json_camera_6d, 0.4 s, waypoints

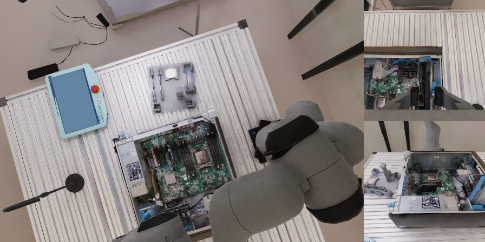R -108 376 869, 4 20 98, -95 30 -2, 25. Camera 1169, 0 -8 -100
{"arm": {"position": [-0.108, 0.376, 0.869], "rotation": [0.300, 0.932, -0.204, -0.953, 0.303, -0.020], "gripper": 0.025}}

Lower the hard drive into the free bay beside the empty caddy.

{"arm": {"position": [-0.106, 0.381, 0.883], "rotation": [0.288, 0.944, -0.159, -0.957, 0.288, -0.026], "gripper": 0.000}}
